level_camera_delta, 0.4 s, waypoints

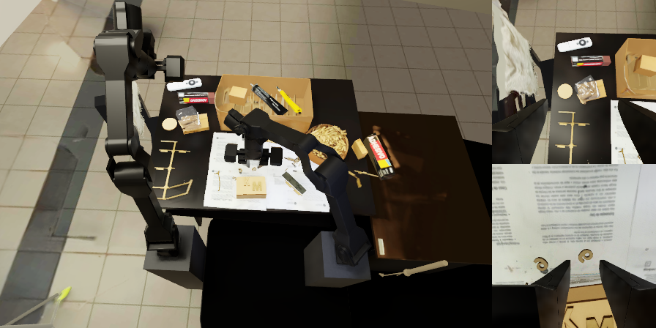R 34 903 458, 3 100 -4, 99 -3 -10, 27. L -243 601 583, 0 84 55, 100 0 -1, 67. Camera 934, 1 89 46, 100 -1 0

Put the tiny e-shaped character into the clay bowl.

R503516502500500500501 L500500500500499500499
